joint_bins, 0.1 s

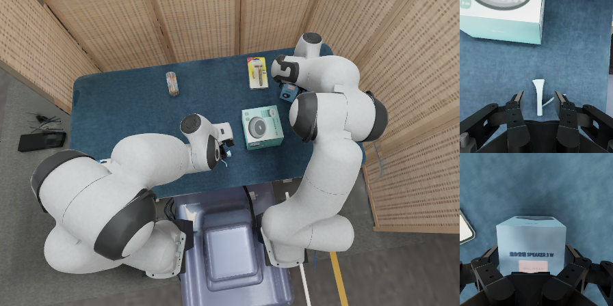R joints -13 37 2 -103 -2 139 -29, 638 -374 58, -2 1 -100, -43 -90 0, 85. L joints -22 3 -18 -155 -42 167 35, 344 -26 100, 5 -27 -96, -98 -17 0, 43. Camera 20 -35 1074, 30 -2 -95, -8 -100 -1

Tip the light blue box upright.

128 128 128 128 128 128 128 255 128 128 128 128 128 128 128 128
